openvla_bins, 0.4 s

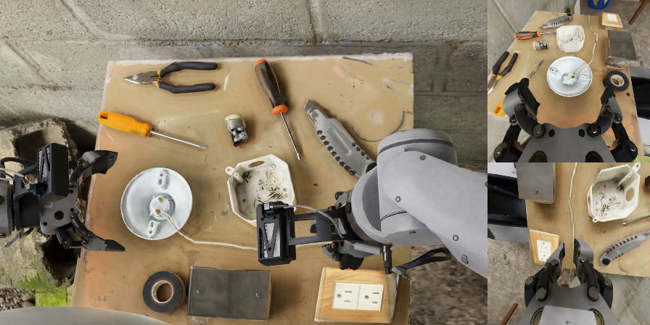R 110 100 886, -24 31 92, -3 -95 31, 16. L -168 56 972, 97 -5 24, 13 94 -33, 120. Camera 956, -20 -30 -93

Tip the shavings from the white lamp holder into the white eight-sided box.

151 113 87 128 128 128 36 89 120 92 128 128 128 255
